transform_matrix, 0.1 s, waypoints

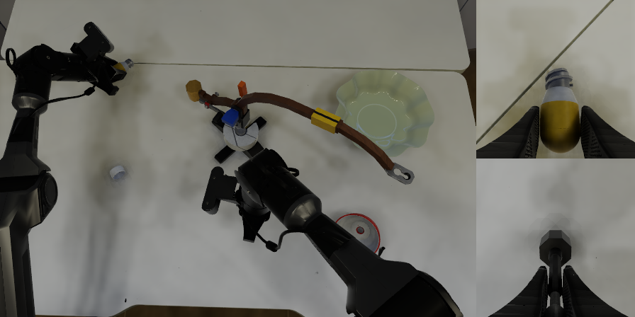R 314 -29 95, 3 2 -100, 99 -14 2, 9. L 634 316 55, 52 -37 -77, -69 -71 -12, 28. Camera 106 -16 863, 38 3 -93, 9 -100 0
right matrix: 0.142 0.990 0.025 0.314 0.990 -0.142 0.024 -0.029 0.027 0.022 -0.999 0.095; gripper: 0.009
left matrix: 0.507 -0.691 0.515 0.634 -0.597 -0.713 -0.369 0.316 0.622 -0.121 -0.774 0.055; gripper: 0.028

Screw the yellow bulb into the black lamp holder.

right matrix: 0.143 0.989 0.034 0.314 0.989 -0.144 0.033 -0.029 0.038 0.029 -0.999 0.103; gripper: 0.000
left matrix: 0.512 -0.687 0.516 0.634 -0.595 -0.717 -0.364 0.316 0.620 -0.121 -0.775 0.055; gripper: 0.024
